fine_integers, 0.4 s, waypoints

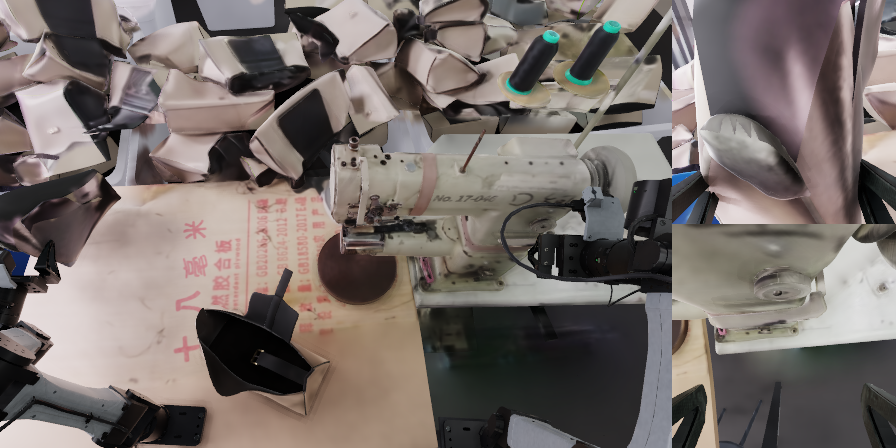R 276 -384 297, 45 0 -89, 0 -100 0, 98. L 299 622 164, 99 12 1, 12 -98 -17, 88. Camera -1 -2 867, 48 0 -87, 5 -100 3
27605,-38379,29658,30510,-24,7304,9820,29877,62232,16420,-20720,456,-20772,8752

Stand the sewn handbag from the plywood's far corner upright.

27611,-38380,29682,30505,-30,7319,9820,28977,62200,12110,-21489,-633,-20430,4806
